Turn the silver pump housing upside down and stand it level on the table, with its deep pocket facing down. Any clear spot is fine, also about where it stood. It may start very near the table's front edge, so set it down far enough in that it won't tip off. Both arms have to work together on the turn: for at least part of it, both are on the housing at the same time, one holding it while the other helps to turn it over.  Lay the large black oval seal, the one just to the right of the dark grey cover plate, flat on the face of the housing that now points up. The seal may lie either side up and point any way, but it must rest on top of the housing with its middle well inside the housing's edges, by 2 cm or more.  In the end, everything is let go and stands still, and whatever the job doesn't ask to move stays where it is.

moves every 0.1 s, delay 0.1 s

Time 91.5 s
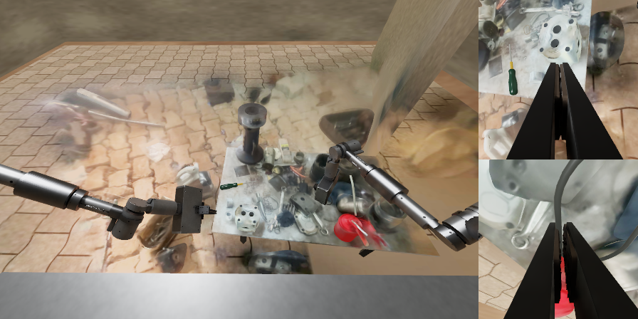C547 R598703367513598488563501578002e624610295 L475672340556577531501537407000e351572315 E500548

hold
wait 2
R495497499500499500500
R489495498500498500500
R493496499
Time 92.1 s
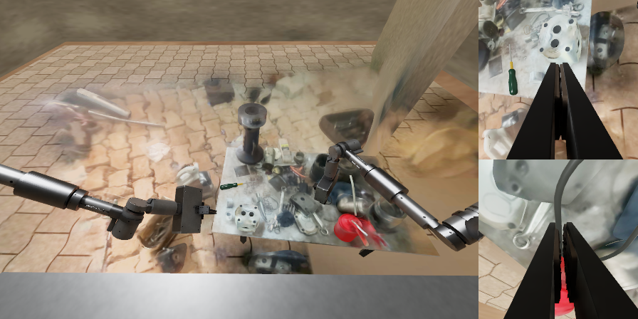C547 R597702367513598489562501578002e624611295 L475672340556577531501537407000e351572315 E500548

R492496498501498500500
R489495498501496500500
R489495498500496499500
R488495497500497499500
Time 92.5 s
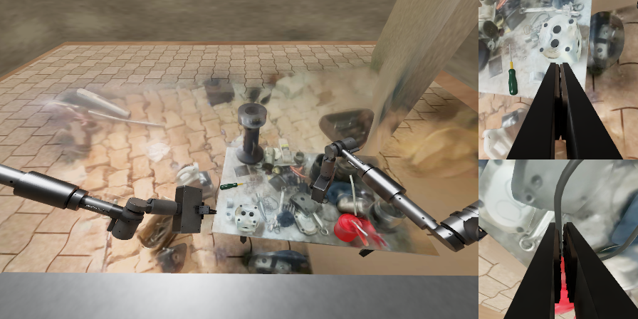C547 R592700366514598490558500581002e623611294 L475672340556577531501537407000e351572315 E500548

R487494497501497500500
R487494497501496500500
R493497499
R492497499500498500500
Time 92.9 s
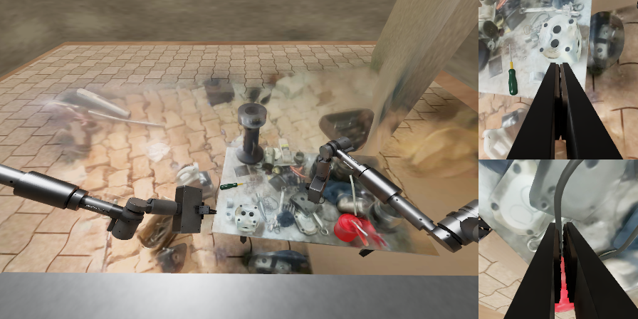C547 R587698365515599492555499584002e621611294 L475672340556577531501537407000e351572315 E500548

R489496497500497500500
R487495497500496500500
R487495498500496500500
R487495498500497500500
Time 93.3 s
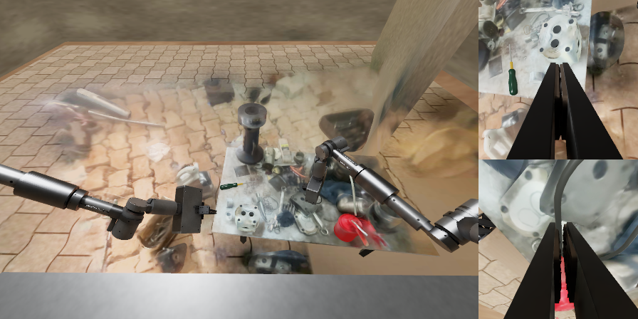C547 R583696364515598492550499586002e620612295 L475672340556577531501537407000e351572315 E500548

R488495497500497500500
R487495497501496500500
R488495498501496500500
R488496498500496500500
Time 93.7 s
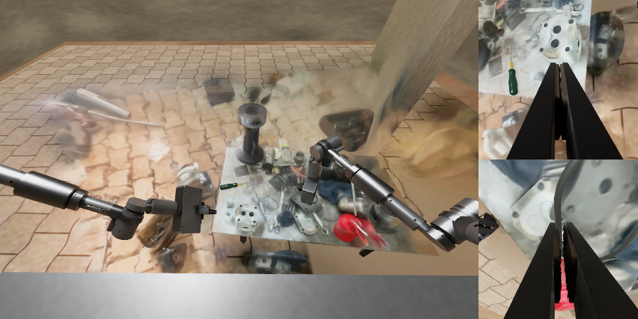C547 R577694363516599494546499589002e618612295 L475672340556577531501537407000e351572315 E500548

R487497497500497500500
R486497497501497500500
R487497498501496500500
R487498497500496500500
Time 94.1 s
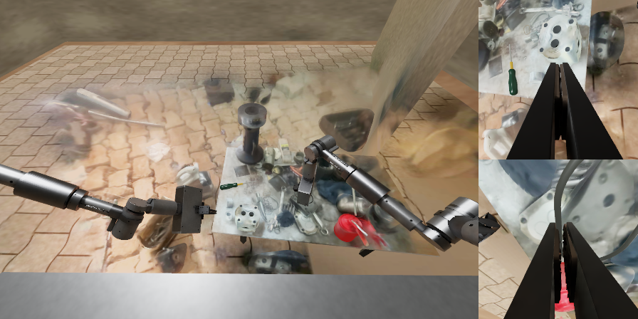C547 R572693362516599495541498591002e616612295 L475672340556577531501537407000e351572315 E500548

R486498497500496500500
R486497497500496500500
R488497498500497500500
R488499498501497500500
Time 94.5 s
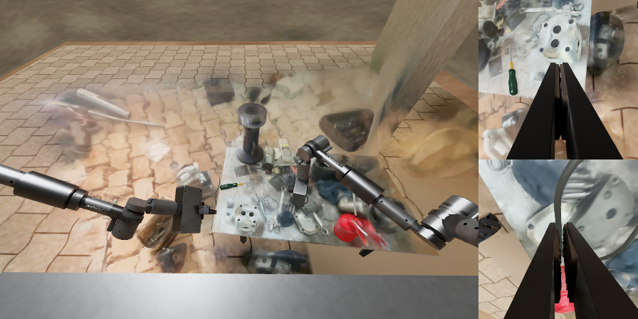C547 R566692361516599496536498593002e613612296 L475672340556577531501537407000e351572315 E500548

R486499497501496500500
R486499497500496500500
R486500497500497500500
R486500497500497500500
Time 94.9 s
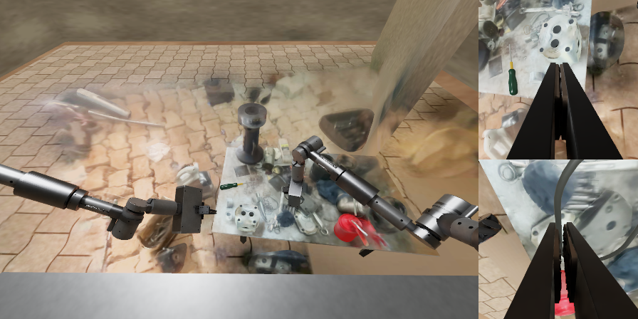C547 R560691360516599498530497595002e611612297 L475672340556577531501537407000e351572315 E500548

R486500498500496500500
R486499498501496500500
R487499497501497500500
R487500497500496500500
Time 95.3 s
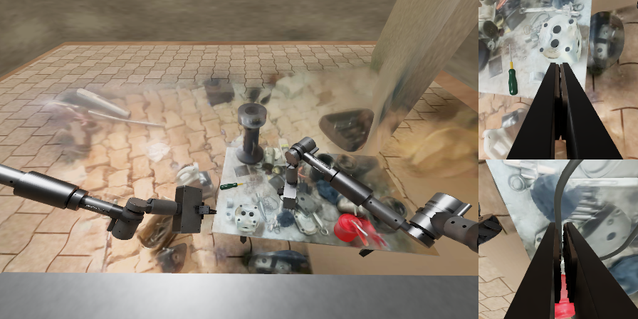C547 R555691359517599499526497597002e608612297 L475672340556577531501537407000e351572315 E500548

R486500498500496500500
R485499498501496500500
R486500497501496500500
R486500497500497500500
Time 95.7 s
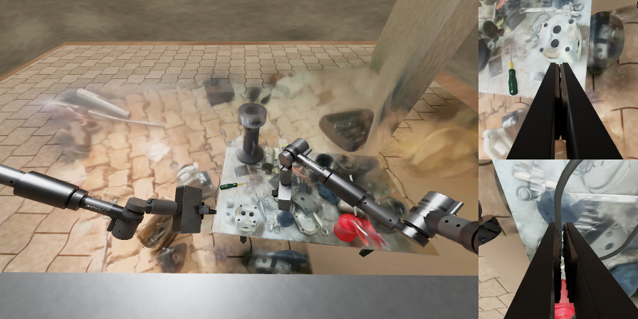C547 R549691358517599501520496598002e604612298 L475672340556577531501537407000e351572315 E500548

R486500497500497499500
R486499497501496500500
R486499497501496500500
R486500498500497500500
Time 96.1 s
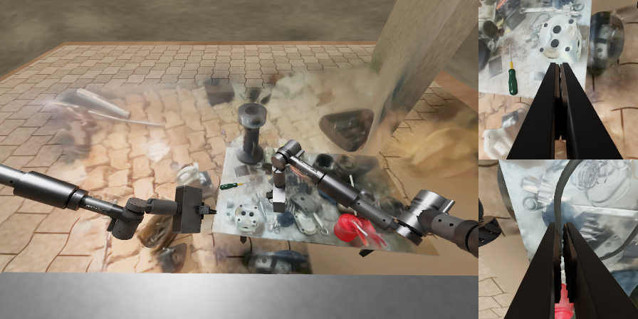C547 R543691356517598502515496599002e601612298 L475672340556577531501537407000e351572315 E500548

R486500498500496500500
R486500497500496500500
R486500497500496500500
R486500498501496500500
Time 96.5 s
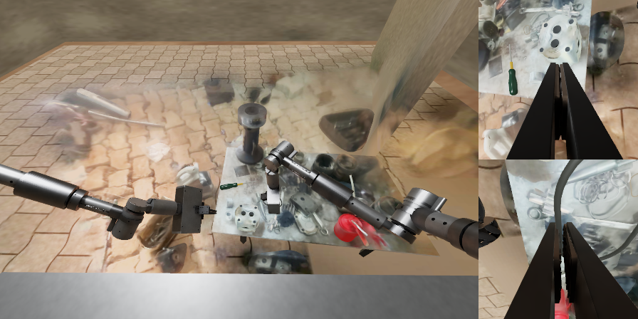C547 R537691355517599503509496600002e597612299 L475672340556577531501537407000e351572315 E500548

R485500498501497500500
R486500497500497500500
R487500497500496500500
R487501497501496500500
